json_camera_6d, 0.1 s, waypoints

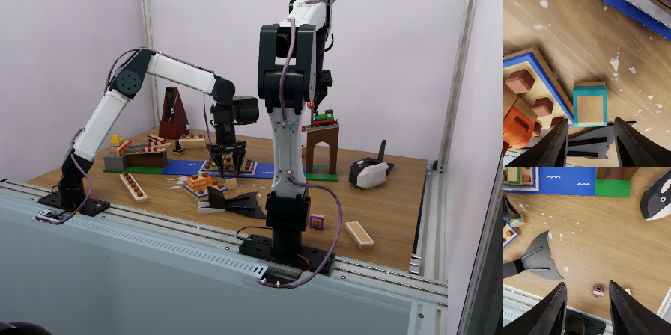R 136 -149 1028, 0 78 63, 100 4 -5, 35. L -64 15 1201, 10 99 13, 94 -14 30, 39. Camera 503, 0 -93 -37
{"right": {"position": [0.136, -0.149, 1.028], "rotation": [0.064, -0.627, 0.777, 0.998, 0.038, -0.052], "gripper": 0.035}, "left": {"position": [-0.064, 0.015, 1.201], "rotation": [-0.316, -0.094, 0.944, 0.943, -0.137, 0.302], "gripper": 0.039}}

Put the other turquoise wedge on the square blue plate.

{"right": {"position": [0.136, -0.148, 1.028], "rotation": [0.056, -0.625, 0.779, 0.998, 0.031, -0.046], "gripper": 0.034}, "left": {"position": [-0.062, 0.030, 1.204], "rotation": [-0.316, -0.093, 0.944, 0.944, -0.128, 0.303], "gripper": 0.038}}
